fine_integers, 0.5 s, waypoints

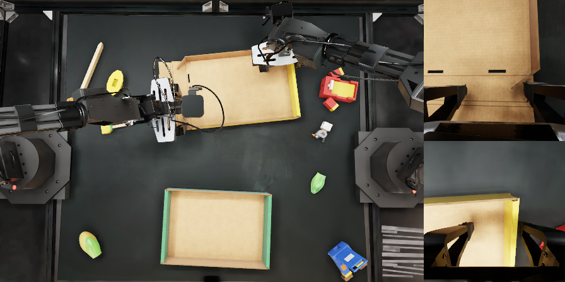R 265 -182 19, 2 -15 -99, 8 -98 16, 67. L 140 84 31, 16 -42 -89, -99 -12 -12, 66. Camera 1 3 847, 7 0 -100, 1 -100 0
26507,-18187,1906,29830,1288,158,6663,14007,8434,3064,21212,-19261,6116,6634

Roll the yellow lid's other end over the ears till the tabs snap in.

26094,-18630,602,29604,1172,-198,6680,16615,9946,6221,20379,-19006,6275,6712
